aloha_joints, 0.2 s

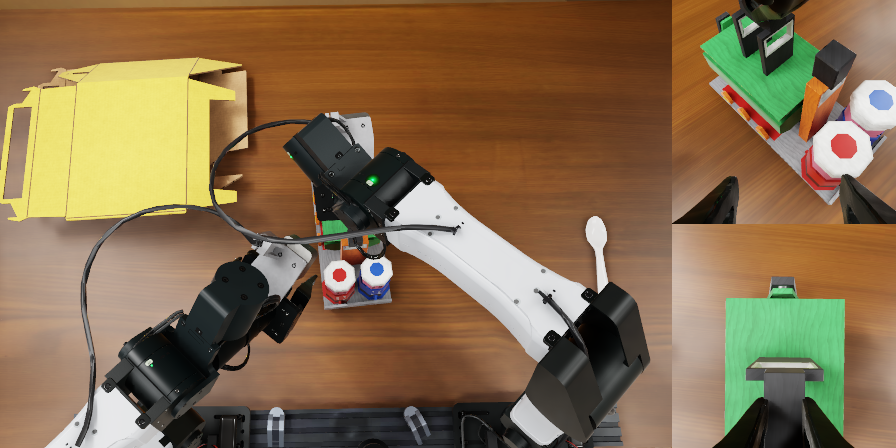R joints 43 102 87 -55 17 34, 326 -1 170, 43 2 -90, 9 -100 2, 18. L joints -41 45 33 -28 -4 -2, 205 76 177, 60 -48 -64, -63 -78 -2, 51. Camera 28 21 917, 31 0 -95, -1 -100 0
[-0.717, 0.785, 0.578, -0.490, -0.063, -0.029, 0.54, 0.756, 1.774, 1.523, -0.958, 0.299, 0.599, 0.19]

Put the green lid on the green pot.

[-0.717, 0.785, 0.578, -0.490, -0.063, -0.029, 0.53, 0.758, 1.807, 1.529, -0.957, 0.295, 0.593, 0.04]
